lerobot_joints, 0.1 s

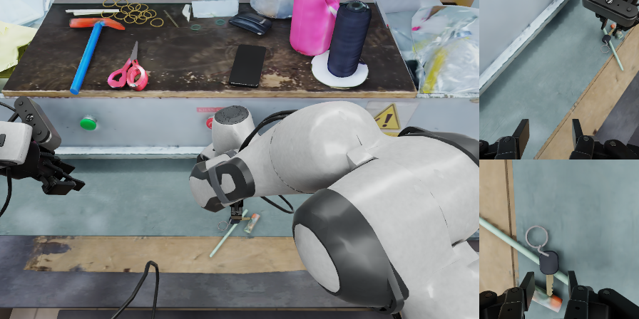R joints 31 23 -2 -123 2 143 -64, 480 15 52, -6 -2 -100, 100 1 -6, 39. L joints 6 -25 19 -146 -23 127 89, 428 356 291, 28 -36 -89, -79 -61 0, 49. Camera -2 7 933, 59 0 -80, 0 -100 0
{"right_j1.pos": 30.7, "right_j2.pos": 23.2, "right_j3.pos": -2.0, "right_j4.pos": -123.4, "right_j5.pos": 1.8, "right_j6.pos": 142.7, "right_j7.pos": -64.1, "right_grip.pos": 44, "left_j1.pos": 6.3, "left_j2.pos": -25.1, "left_j3.pos": 19.0, "left_j4.pos": -146.0, "left_j5.pos": -22.7, "left_j6.pos": 126.7, "left_j7.pos": 88.6, "left_grip.pos": 56}

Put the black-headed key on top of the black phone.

{"right_j1.pos": 29.4, "right_j2.pos": 26.1, "right_j3.pos": -0.5, "right_j4.pos": -121.4, "right_j5.pos": 4.3, "right_j6.pos": 141.8, "right_j7.pos": -66.0, "right_grip.pos": 43, "left_j1.pos": 6.3, "left_j2.pos": -24.8, "left_j3.pos": 19.0, "left_j4.pos": -145.8, "left_j5.pos": -22.7, "left_j6.pos": 126.7, "left_j7.pos": 88.3, "left_grip.pos": 55}
